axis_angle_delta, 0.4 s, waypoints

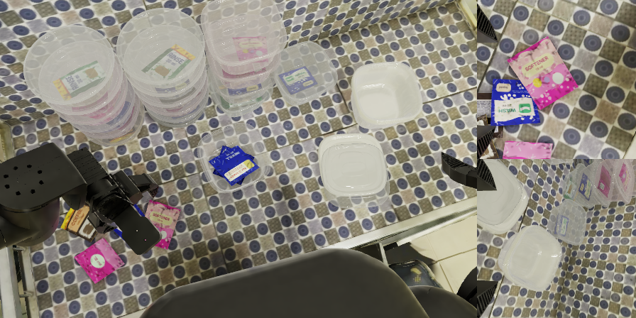R 254 -450 206, 74 29 -61, 37 -93 1, 94. L 340 167 68, 0 0 -100, -41 91 0, 89. Camera 138 -1 847, 29 -9 -95, -30 -95 0

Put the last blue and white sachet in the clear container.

left position: -0.8 3.2 -1.1; rotation: 0.25 0.94 -0.22 0.6; gripper: 9.0
